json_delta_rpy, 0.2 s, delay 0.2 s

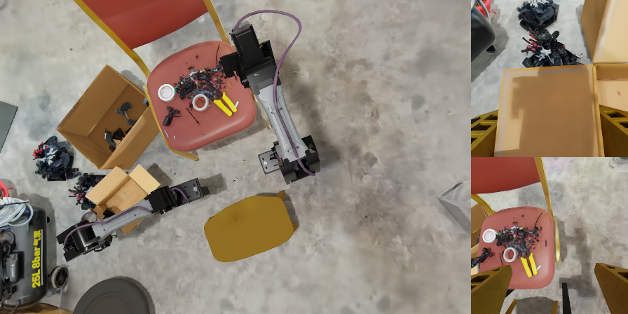R 305 -208 734, 57 9 -82, 0 -99 -11, 93. L 41 671 280, 57 40 -71, 44 -89 -15, 72. Camera -76 -195 1659, 11 12 -99, -34 -93 -16

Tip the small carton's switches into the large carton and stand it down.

{"right": {"grip": 1.00}, "left": {"position": {"x": 0.0, "y": -15.0, "z": -46.8}, "rotation": {"roll": -2.8, "pitch": 0.2, "yaw": 1.2}, "grip": 0.65}}
